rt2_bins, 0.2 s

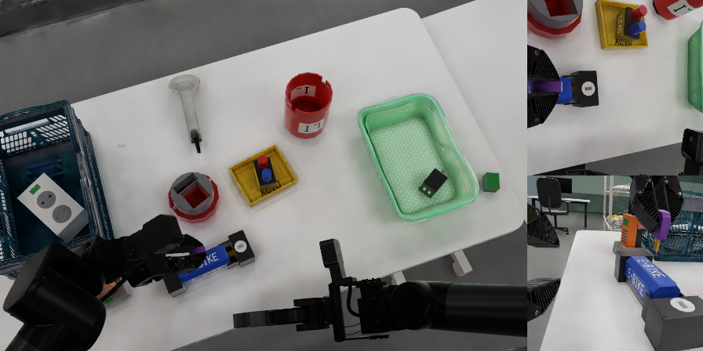R 267 -33 74, 28 89 -36, 1 -37 -93, 33. L 408 12 119, 4 -63 -78, -100 -2 -4, 11. Camera 129 -21 1166, 34 -12 -93, -34 -94 0

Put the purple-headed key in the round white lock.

0 128 128 127 128 128 128 171 136 119 125 121 131 130 255
